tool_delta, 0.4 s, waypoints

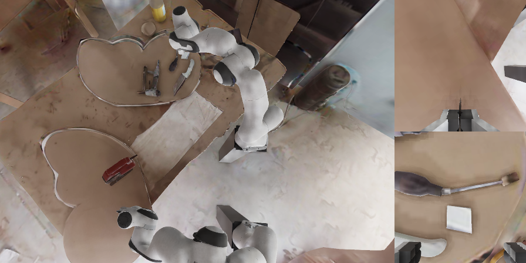R -85 1109 879, 4 100 4, 15 -5 99, 78. L -331 1219 -173, -2 100 -2, 99 2 -16, 2. Camera 1289, 0 97 25, 100 0 0

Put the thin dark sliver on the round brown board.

R501501501500501501500 L494497518500500500498
